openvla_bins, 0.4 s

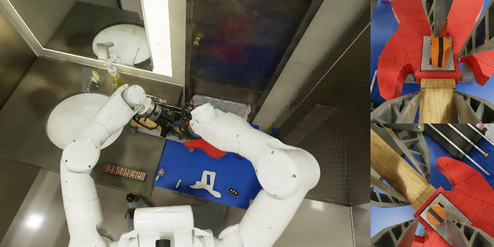R 24 41 1053, -16 18 97, 89 -41 22, 26. L -17 37 1098, 68 49 55, -27 86 -43, 35. Camera 1083, 1 -44 -90

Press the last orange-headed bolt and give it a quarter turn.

130 126 120 128 128 128 77 128 128 128 128 128 128 0
